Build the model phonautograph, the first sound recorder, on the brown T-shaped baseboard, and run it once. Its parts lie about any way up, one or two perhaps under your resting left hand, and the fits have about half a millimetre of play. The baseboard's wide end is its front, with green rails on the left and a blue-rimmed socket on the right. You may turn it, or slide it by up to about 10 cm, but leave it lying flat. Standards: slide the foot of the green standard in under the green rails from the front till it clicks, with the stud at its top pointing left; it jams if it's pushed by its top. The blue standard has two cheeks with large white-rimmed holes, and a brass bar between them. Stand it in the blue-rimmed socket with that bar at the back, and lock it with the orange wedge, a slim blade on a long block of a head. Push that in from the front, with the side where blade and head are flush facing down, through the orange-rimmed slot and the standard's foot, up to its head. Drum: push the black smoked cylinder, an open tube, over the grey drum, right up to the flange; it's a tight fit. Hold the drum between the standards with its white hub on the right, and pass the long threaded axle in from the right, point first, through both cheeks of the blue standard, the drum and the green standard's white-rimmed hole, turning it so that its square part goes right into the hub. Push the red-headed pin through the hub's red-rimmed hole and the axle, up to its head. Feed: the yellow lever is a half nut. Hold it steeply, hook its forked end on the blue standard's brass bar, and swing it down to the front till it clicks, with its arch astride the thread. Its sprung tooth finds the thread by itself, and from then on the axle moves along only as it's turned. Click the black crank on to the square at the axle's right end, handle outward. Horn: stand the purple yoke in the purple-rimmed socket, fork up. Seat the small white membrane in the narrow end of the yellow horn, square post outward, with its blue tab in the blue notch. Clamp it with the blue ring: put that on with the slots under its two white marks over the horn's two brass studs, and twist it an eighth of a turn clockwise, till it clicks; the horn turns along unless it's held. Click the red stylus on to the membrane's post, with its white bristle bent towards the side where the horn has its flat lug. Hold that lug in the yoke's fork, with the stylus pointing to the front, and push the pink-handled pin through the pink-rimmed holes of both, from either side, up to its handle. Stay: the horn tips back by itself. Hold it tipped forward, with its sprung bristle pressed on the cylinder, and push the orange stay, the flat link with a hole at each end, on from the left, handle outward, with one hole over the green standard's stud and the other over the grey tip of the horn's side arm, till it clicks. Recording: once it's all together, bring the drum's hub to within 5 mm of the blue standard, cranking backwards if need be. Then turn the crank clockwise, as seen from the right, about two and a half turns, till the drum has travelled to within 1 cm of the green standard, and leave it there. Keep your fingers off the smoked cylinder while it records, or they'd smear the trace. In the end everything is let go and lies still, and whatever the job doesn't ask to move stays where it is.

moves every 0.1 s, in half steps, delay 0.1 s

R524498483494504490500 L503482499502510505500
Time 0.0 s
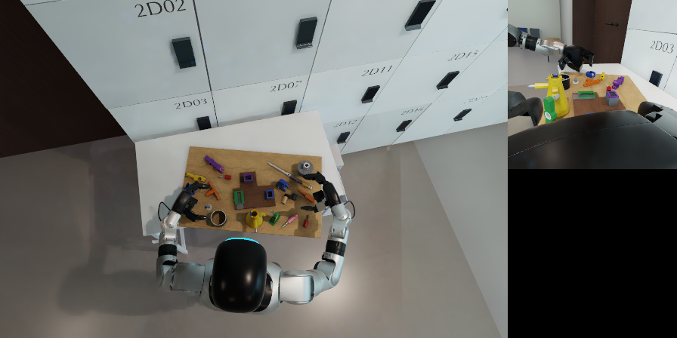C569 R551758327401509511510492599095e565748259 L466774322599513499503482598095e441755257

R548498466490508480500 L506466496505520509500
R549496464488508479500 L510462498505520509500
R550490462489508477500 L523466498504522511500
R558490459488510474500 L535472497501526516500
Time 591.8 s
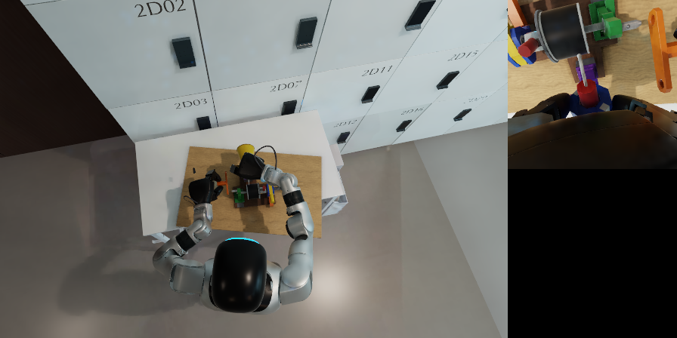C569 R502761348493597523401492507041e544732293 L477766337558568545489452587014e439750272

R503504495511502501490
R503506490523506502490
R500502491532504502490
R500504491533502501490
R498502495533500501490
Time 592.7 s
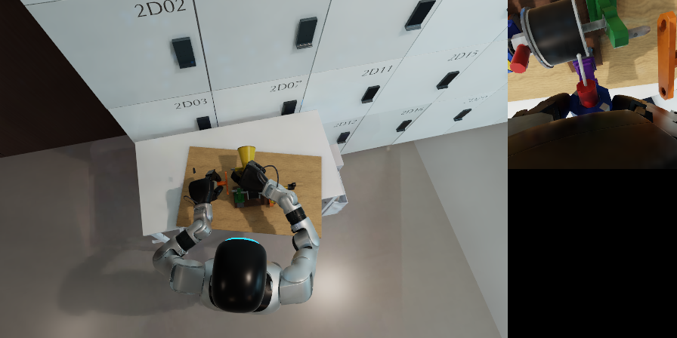C569 R503763345489585551401484506041e550744283 L477766337558568545489452587014e439750272

R498506495535500501490
R500506496534500503490
R499506497534500503490e512506484
R497504496534500503490e512502490
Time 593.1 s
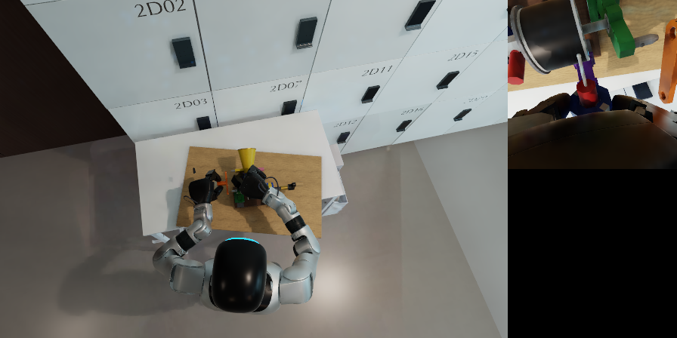C569 R503764344488573567402481503041e551748279 L477766337558568545489452587014e439750272

R495506496533500505490
R497504496520502505490
R498502499511502501490
R496500500
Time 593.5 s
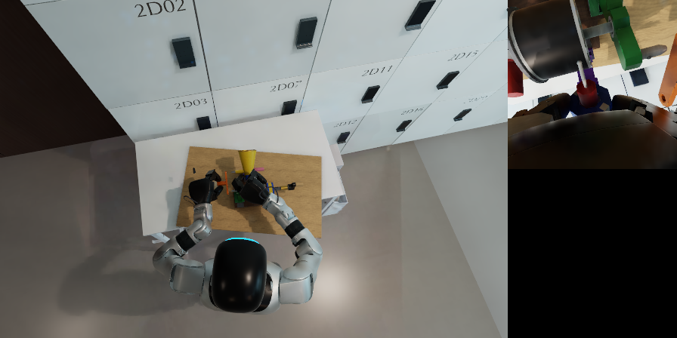C569 R503765344487562578402479500041e552749277 L477766337558568545489452587014e439750272

R496498500
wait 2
R496498500
R496498500
hold
R499500497
R498502495
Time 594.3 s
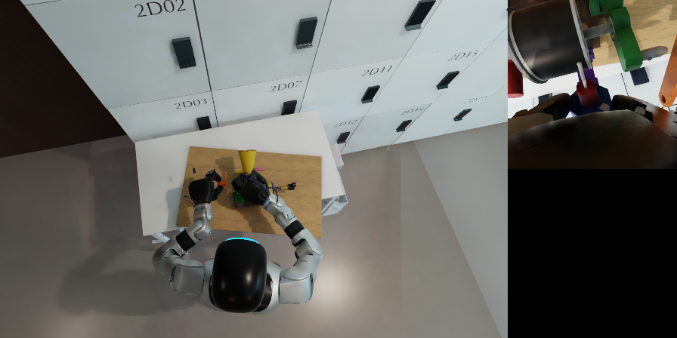C569 R503765344487561578402479500041e552749277 L477766337558568545489452587014e439750272

R498502495
R497500496e505494503
R497500496e505494504
R497502496
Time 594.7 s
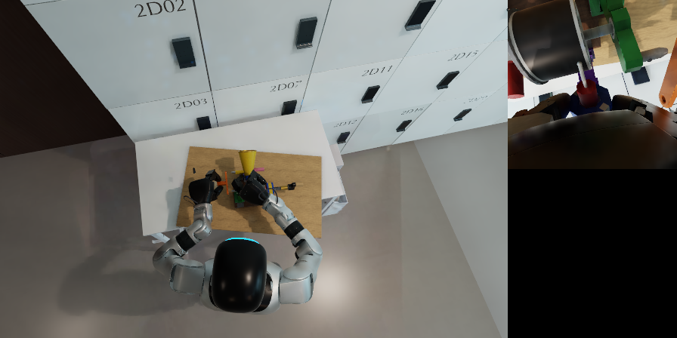C569 R503765344488560579402480501041e552749276 L477766337558568545489452587014e439750272

hold
hold
L500502500499502497490
L502502501496502494490
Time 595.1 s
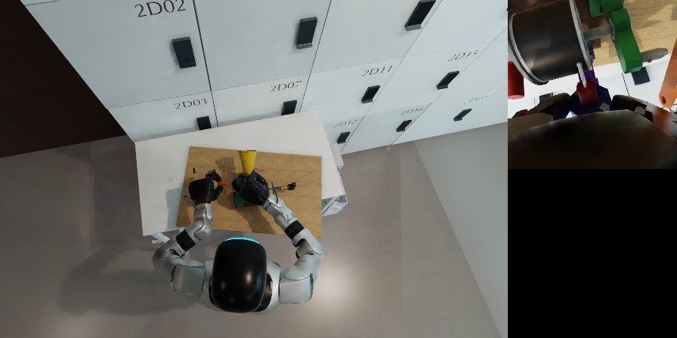C569 R503765343488560579402479501041e552749277 L477766337558568545489452587014e439750272

L501502503495502491490
L500504504495502493490
L505502503496502494490
L510502503
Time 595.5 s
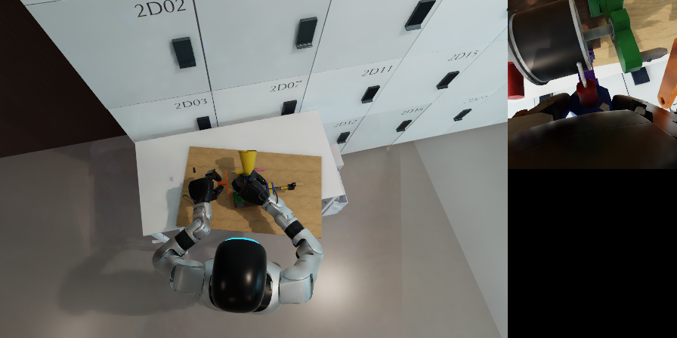C569 R503765343488560579402479501041e552748277 L477766338561566543489454588014e439750272

L508500502
L504502502
hold
hold
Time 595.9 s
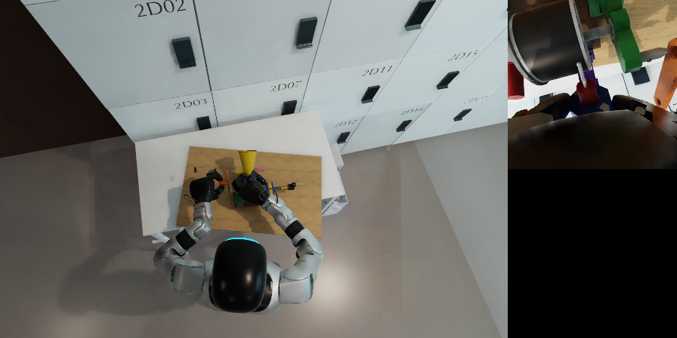C569 R503765343488560579402479501041e552748277 L478766338562566542488454588014e440750272

L504502500
L506502501
L508502502
L506500501
L506500501
L505500503
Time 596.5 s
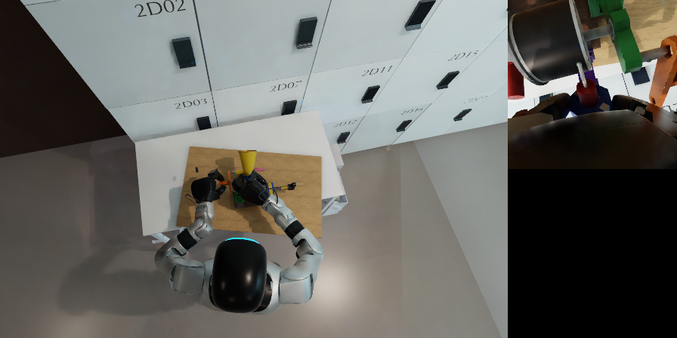C569 R503765343488560579402479501041e552748277 L480767338563566542488455589014e441751272

L502498501
L497498501
L497498501
L501498503
L504498502
L505498503
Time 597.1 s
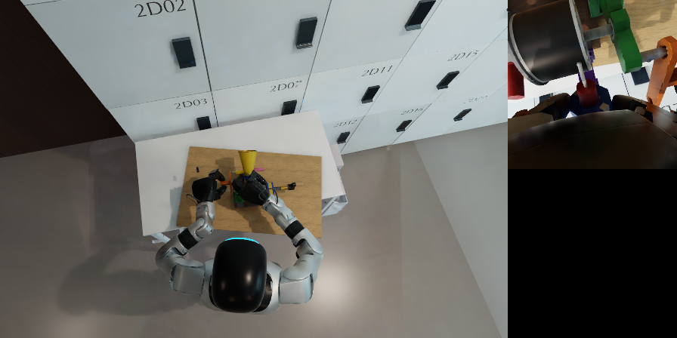C569 R503765343488560579402479501041e552748277 L480767338563566541488456589014e441751273

L505498503
L506498501
L505498503
L506500501
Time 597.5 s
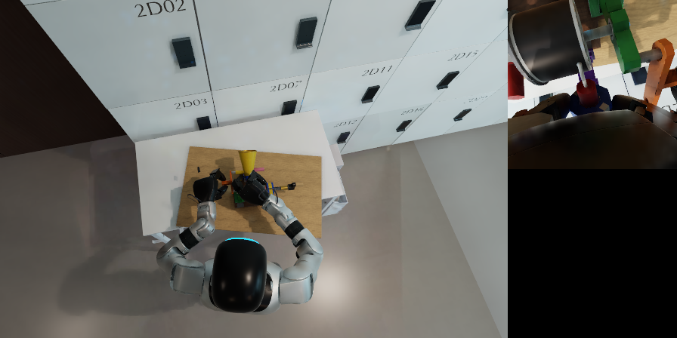C569 R503765343488560579402479501041e552748277 L481767338562566542488455589014e442751273

L511500501
L515500501
L517500502
L500500500500500500490
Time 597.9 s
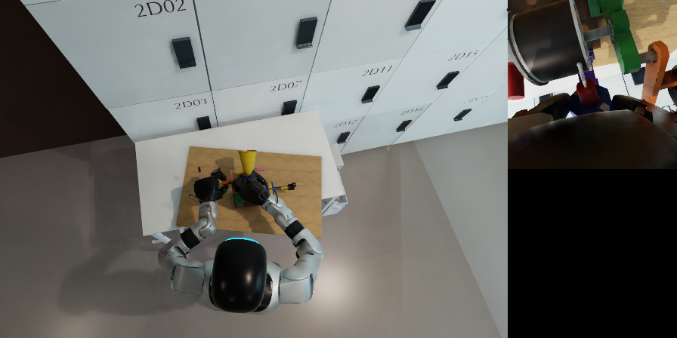C569 R503765343488560579402479501041e552748277 L482767338561566543487455588014e443751274

L500500500
hold
hold
hold
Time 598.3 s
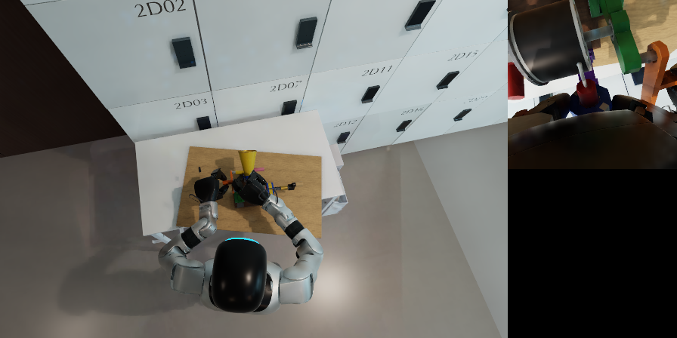C569 R503765343488560579402479501041e552748277 L482767339561566543487455588014e443751274

L506498501
L513498502
L517498502
L520498501
L520496501
L518496500
